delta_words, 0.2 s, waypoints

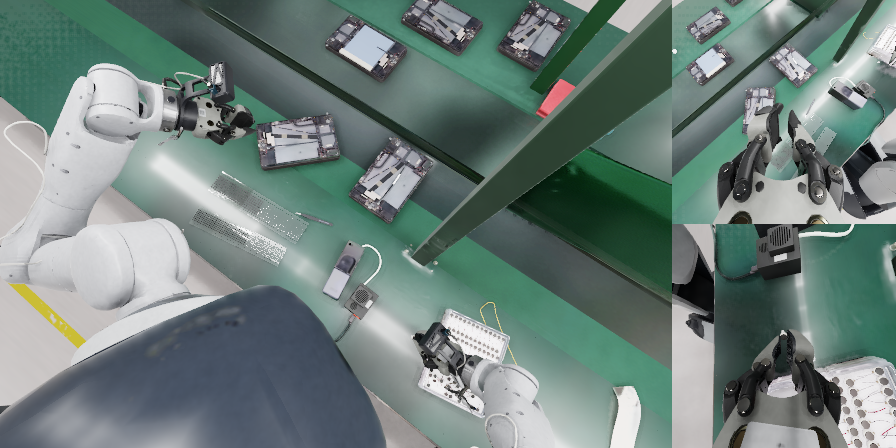R 207 972 -28, -64 64 42, 66 18 73, 7. L -183 673 406, 80 59 15, 17 3 -99, 6. Camera 1029, 0 96 28, 100 0 0

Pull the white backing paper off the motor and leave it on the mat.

R down 1 near 1 tipaway 0 close 6 L right 4 down 4 tipnear 1 tipright 1 close 1
